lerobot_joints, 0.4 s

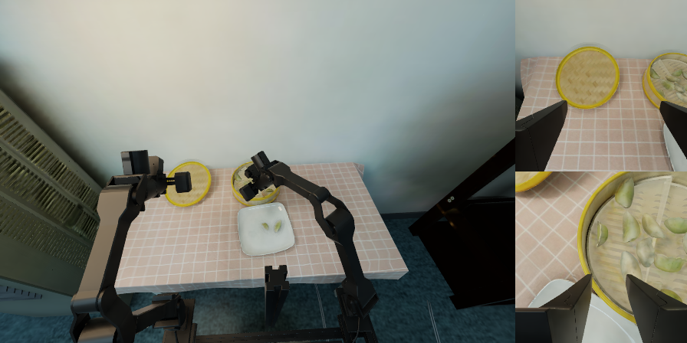R joints 33 127 109 -40 -8 -4, 456 19 131, 37 40 -84, 65 -76 -7, 30. L joints 0 73 85 -53 1 0, 349 300 345, 75 -1 -66, 0 -100 2, 85. Camera -94 16 855, 67 -2 -74, -6 -100 -3
{"right_j1.pos": 32.8, "right_j2.pos": 127.1, "right_j3.pos": 108.7, "right_j4.pos": -39.6, "right_j5.pos": -7.7, "right_j6.pos": -4.5, "right_grip.pos": 35, "left_j1.pos": 0.4, "left_j2.pos": 72.6, "left_j3.pos": 84.9, "left_j4.pos": -53.4, "left_j5.pos": 0.8, "left_j6.pos": -0.4, "left_grip.pos": 99}

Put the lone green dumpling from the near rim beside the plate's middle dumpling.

{"right_j1.pos": 30.6, "right_j2.pos": 129.2, "right_j3.pos": 112.7, "right_j4.pos": -39.3, "right_j5.pos": -12.9, "right_j6.pos": -4.0, "right_grip.pos": 36, "left_j1.pos": 0.4, "left_j2.pos": 72.6, "left_j3.pos": 84.9, "left_j4.pos": -53.4, "left_j5.pos": 0.8, "left_j6.pos": -0.4, "left_grip.pos": 99}
